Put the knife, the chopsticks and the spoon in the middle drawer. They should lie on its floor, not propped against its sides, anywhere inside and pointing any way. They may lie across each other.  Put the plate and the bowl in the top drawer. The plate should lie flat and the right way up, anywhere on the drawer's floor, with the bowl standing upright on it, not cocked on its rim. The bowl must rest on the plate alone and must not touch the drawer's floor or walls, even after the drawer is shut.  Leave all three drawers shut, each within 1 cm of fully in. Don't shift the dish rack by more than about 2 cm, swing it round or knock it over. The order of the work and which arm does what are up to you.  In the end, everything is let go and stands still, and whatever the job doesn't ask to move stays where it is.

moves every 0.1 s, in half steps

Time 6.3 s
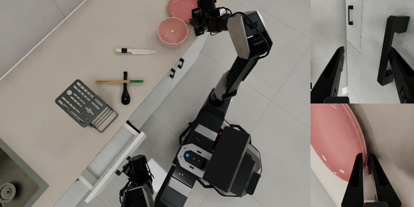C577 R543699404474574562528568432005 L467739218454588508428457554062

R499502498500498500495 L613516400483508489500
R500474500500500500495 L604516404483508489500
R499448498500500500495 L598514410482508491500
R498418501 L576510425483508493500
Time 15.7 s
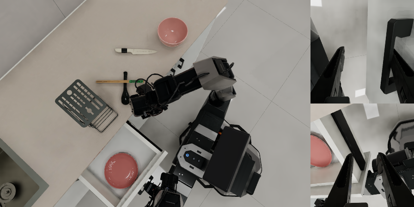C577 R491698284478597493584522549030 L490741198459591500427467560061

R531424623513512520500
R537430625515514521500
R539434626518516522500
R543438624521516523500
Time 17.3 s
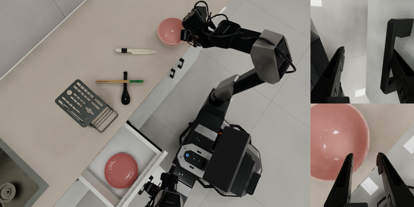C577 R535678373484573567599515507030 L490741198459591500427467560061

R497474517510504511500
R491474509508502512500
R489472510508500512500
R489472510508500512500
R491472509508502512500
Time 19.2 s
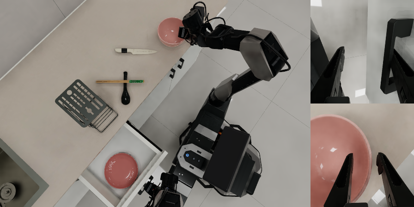C577 R533685381481568571598521506030 L490741198459591500427467560061

R502522504
R501512502497500499469
R502508499497500499469
R504508498499500498482
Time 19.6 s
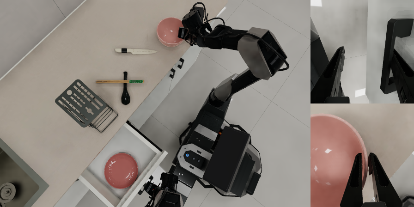C577 R533687381482568571598520506007 L490741198459591500427467560061

R501506497499500498494
R501506497497500499494
R502506499497500499494
R502486499
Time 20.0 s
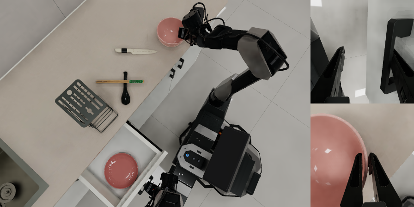C577 R533687381482569570598520506007 L490741198459591500427467560061

R500466500
R498446501
R494432505
R496436505505500504494
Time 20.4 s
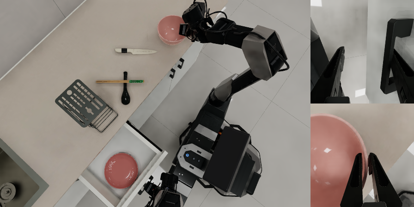C577 R534680381484571568598518505007 L490741198459591500427467560061

R496444505505500504494
R497466504
R496480505505500504494
R498490501
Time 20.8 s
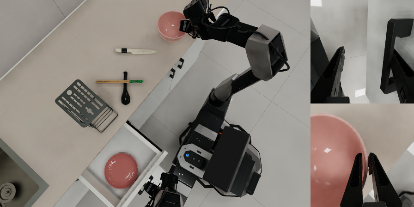C577 R534675381483570569598518505007 L490741198459591500427467560061

R498490501
R498490501
R498492501
R498494501
R498496501
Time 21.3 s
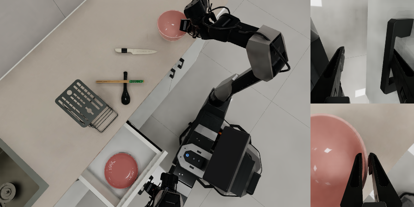C577 R534674381482570570598519506007 L490741198459591500427467560061

hold
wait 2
R485496479499490498494
R467494456497482495494
R447490422496468493494
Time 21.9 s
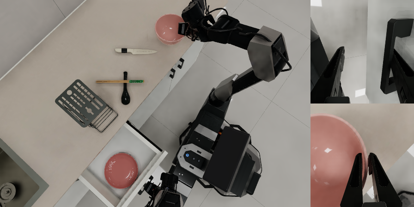C577 R530674375478571567598517513007 L490741198459591500427467560061

R434488401494458492494
R431492382490454494494
R430494376488454495494
R435498369487454493494
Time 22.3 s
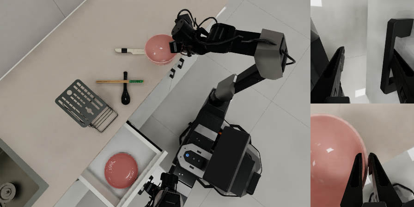C577 R517673353464576554590515540007 L490741198459591500427467560061

R436500366486454494494
R440506365484456495494
R443508365485458492494
R443510363487460491494
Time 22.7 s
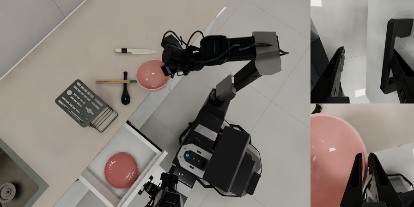C577 R506673327453582533576518562007 L490741198459591500427467560061

R443512363487462493494
R444518364488466495494
R443520365491468496494
R441524366494468496494
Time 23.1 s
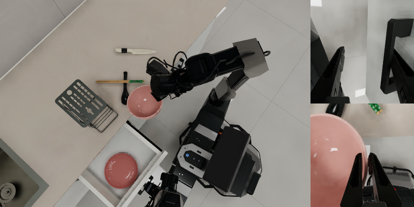C577 R495675301449585516561522576007 L490741198459591500427467560061

R438526365495470498494
R435530367496472500494
R433534368497474504494
R430540372501476506494
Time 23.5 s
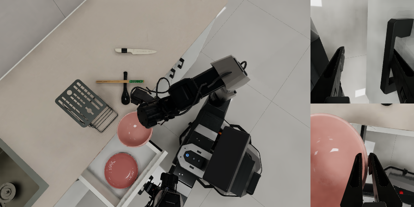C577 R484679280446584505547525585007 L490741198459591500427467560061

R431544374504476507494
R427548378505476511494
R426554381505478515494
R424560386509480518494
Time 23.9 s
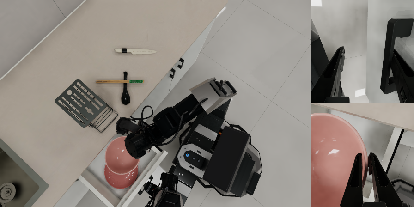C577 R469685256438579498531527591007 L490741198459591500427467560061

R423564389510480520494
R430580406510484520494
R439594421511488517494
R466610455510492506494
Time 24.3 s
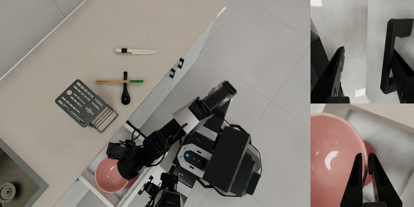C577 R454700237427568495516524596007 L490741198459591500427467560061

R484616477507496501494
R498616496507498496494
R503616501506500495494
R505602502504500494494
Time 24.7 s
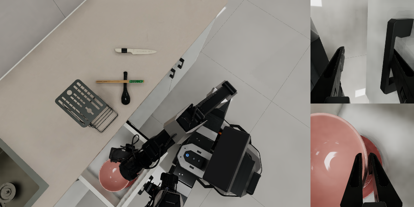C577 R453718234427568495514522597007 L490741198459591500427467560061

R506588504
R504564503
R504548503
R501526502
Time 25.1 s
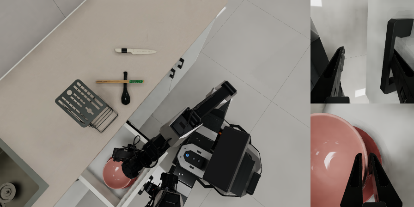C577 R453730234428569496514520597007 L490741198459591500427467560061

R501514502
R502508504
R502508504
R501508502
R501506502
R501506502
R501504502
R501504502
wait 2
R501502502500500500522
R501502502500500500522
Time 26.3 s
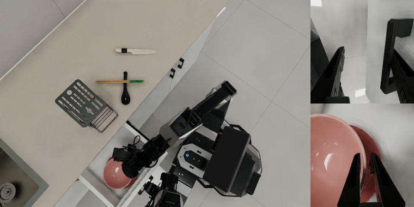C577 R453731234428569496514521597018 L490741198459591500427467560061

R503502501502500499516
R504500500
R511478499 L505478502
R518458500 L511458503
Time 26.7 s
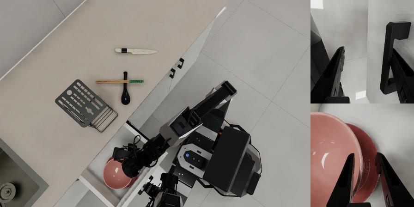C577 R454731235429570497515519597027 L489739197458591498427468560061

R520428499 L509448509508512498500
R518404495 L505450513514520497500
R512382494 L499456507515520499500
R506366495 L496462502513520500500
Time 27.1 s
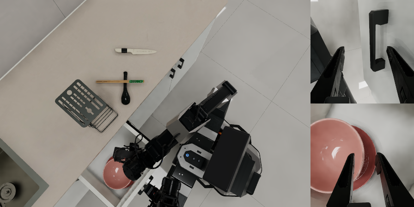C577 R458718236430571498515518597027 L490731199460591508433465565061

R502374495496500505500 L498478501509512500500
R502390495496500505500 L500490500
R503418496
R504440495
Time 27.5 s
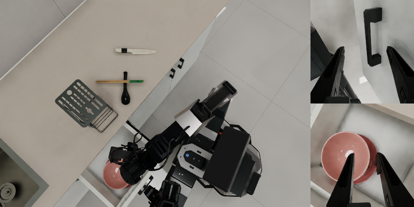C577 R458697236429570496515520597027 L490728199461591514436462567061

R503466496
R500484496
R501498497
hold
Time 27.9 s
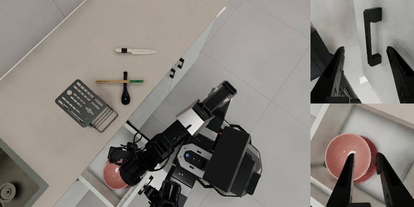C577 R458694236429570496514521597027 L490728199461591514436462567061

hold
R503498496
R502498499
hold
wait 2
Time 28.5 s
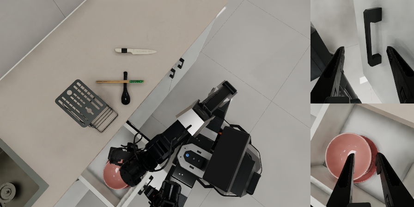C577 R459694235429570496514520597027 L490728199461591514436462567061

R511484521503500496513 L480502517
R522468543507500492513 L459502534504498503500
R535446572508498489507 L435504553513490507500
R537430591507498487500 L415502570520488517500
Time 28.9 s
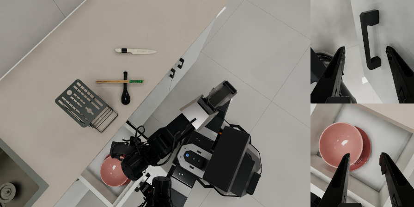C577 R464689244434575499514514598039 L483730204459590516439460569059

R545424610506498486500 L406500579523486519500
R546424613505498484500 L408500579525488519500
R545428623503500485500 L409502578524488517500
R539430624501498488500 L409500578524488517500
